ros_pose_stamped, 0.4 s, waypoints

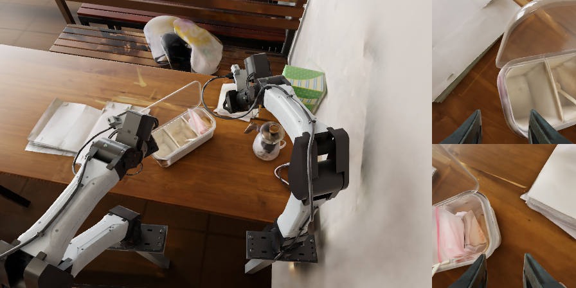R 406 -48 164, 40 46 -79, 45 -85 -27, 33. L 237 215 160, 61 18 -77, 49 -85 18, 41. Camera -148 -18 823, 52 1 -86, 6 -100 3
right_pose: {position: {x: 0.4060, y: -0.0476, z: 0.1642}, orientation: {x: -0.929, y: -0.186, z: -0.253, w: 0.199}}
right_gripper: {position: 0.0328}
left_pose: {position: {x: 0.2373, y: 0.2154, z: 0.1599}, orientation: {x: -0.901, y: -0.270, z: -0.338, w: 0.000}}
left_gripper: {position: 0.0414}

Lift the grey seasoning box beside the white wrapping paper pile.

right_pose: {position: {x: 0.4404, y: 0.0058, z: 0.1185}, orientation: {x: -0.880, y: -0.262, z: -0.282, w: 0.277}}
right_gripper: {position: 0.0320}
left_pose: {position: {x: 0.2482, y: 0.2193, z: 0.1227}, orientation: {x: -0.831, y: -0.384, z: -0.402, w: -0.008}}
left_gripper: {position: 0.0406}
